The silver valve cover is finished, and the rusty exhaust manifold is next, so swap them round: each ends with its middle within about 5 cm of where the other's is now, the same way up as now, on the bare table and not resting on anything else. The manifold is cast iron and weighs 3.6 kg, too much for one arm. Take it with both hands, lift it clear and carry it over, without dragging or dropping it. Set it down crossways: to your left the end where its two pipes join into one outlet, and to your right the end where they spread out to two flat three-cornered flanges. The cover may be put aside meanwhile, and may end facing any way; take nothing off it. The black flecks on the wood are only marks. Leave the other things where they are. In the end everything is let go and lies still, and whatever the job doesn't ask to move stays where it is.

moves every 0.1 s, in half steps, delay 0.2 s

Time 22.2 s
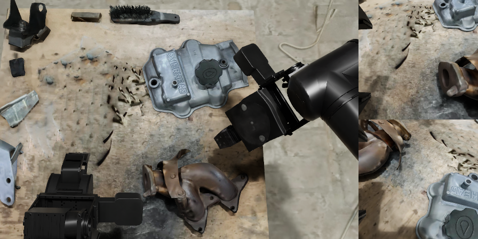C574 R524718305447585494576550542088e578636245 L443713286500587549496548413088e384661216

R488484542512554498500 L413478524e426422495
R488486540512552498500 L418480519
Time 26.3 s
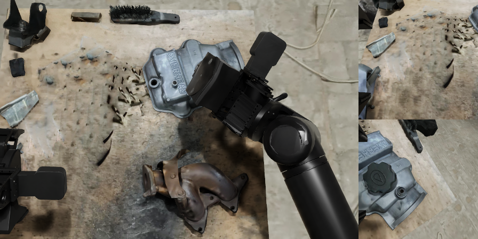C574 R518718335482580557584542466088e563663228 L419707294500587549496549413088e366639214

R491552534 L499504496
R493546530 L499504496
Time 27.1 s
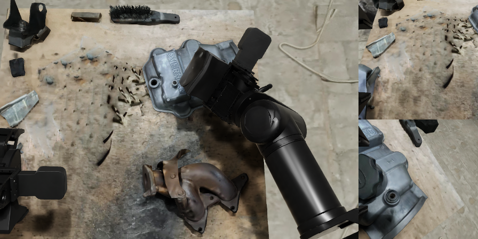C574 R515731344483581557584542466060e555658238 L419707294500587549496549413088e366639214

R500502500500500500460 L501504494
R502502500498500500460 L501504494
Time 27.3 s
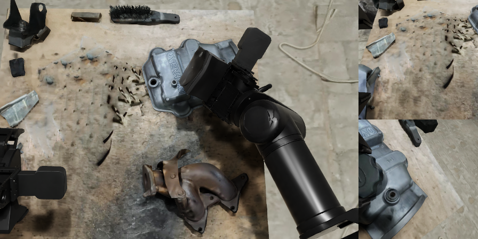C574 R515731344483581557584542465060e555658238 L419707294500587549496549413088e366639214

R502502498 L501504494
R502502498 L499504496
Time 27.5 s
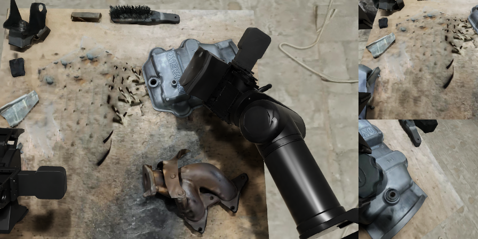C574 R515731344483581557584542465060e555658238 L419707294500587549496549413088e366639214

R502502500 L499504496
L501502496
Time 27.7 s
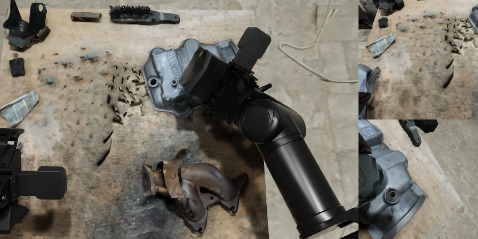C574 R515731345483581556584542465060e555657238 L419707293500587548496548413088e366639214

L501502496
L499504496
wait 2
R500486498
R500472498
R481454493502496502490
R462440490505492503490
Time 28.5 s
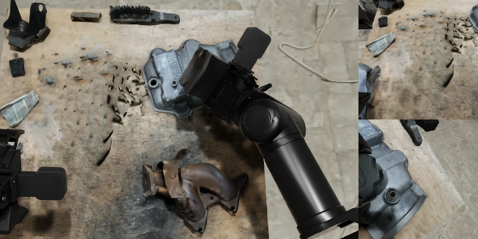C574 R515730343484582555584540464060e556658238 L419707293500588548496548412088e366639213

R419446476505484505490
R391458467505478505490e497504496
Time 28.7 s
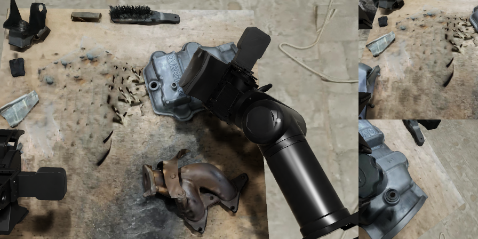C574 R511725340483583554586539467060e557659236 L419707293500588548496548412088e366639213

R375474453505474505490e489504498
R374480447505474503490
